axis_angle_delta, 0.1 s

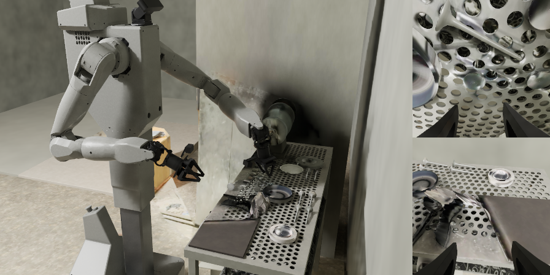R 439 -242 169, 91 3 -42, 4 -100 2, 55. L 662 93 69, 18 14 -97, -66 75 -1, 44. Base. Head 0 52. Camera 892 -1570 849, -29 89 -34, 95 31 0

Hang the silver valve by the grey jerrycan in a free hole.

right position: 0.5 0.8 0.1; rotation: -0.37 0.23 0.90 4.1; gripper: 5.3
left position: -0.7 1.4 2.0; rotation: -0.42 -0.05 0.91 3.3; gripper: 4.4
